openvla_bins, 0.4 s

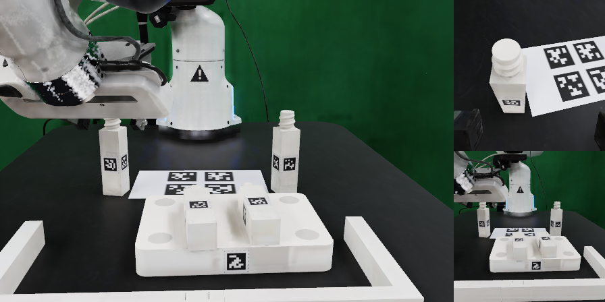R -156 -40 623, 18 44 88, 98 2 -21, 66. Camera 261, 1 -96 -28

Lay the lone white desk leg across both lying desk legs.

125 128 129 136 129 127 212
